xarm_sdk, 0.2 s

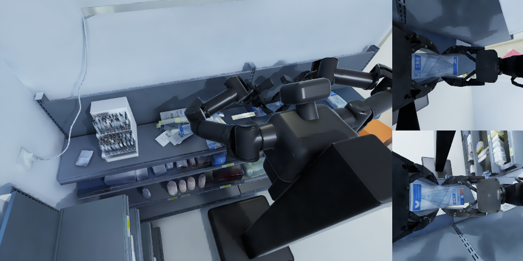R 346 -152 140, 6 47 -88, 99 -14 0, 76. L 350 -125 136, -8 -75 -66, -99 12 -1, 76. Camera -367 512 1027, 59 -14 -80, -23 -97 0
right.set_servo_cartesian([346.4, -152.5, 140.2, -180.0, -28.4, 82.1])
right.set_gripper_position(626)
left.set_servo_cartesian([350.0, -124.7, 136.4, -178.7, -48.6, -98.1])
left.set_gripper_position(623)

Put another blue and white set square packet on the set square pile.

right.set_servo_cartesian([346.6, -152.5, 140.1, -180.0, -28.5, 82.1])
right.set_gripper_position(512)
left.set_gripper_position(546)
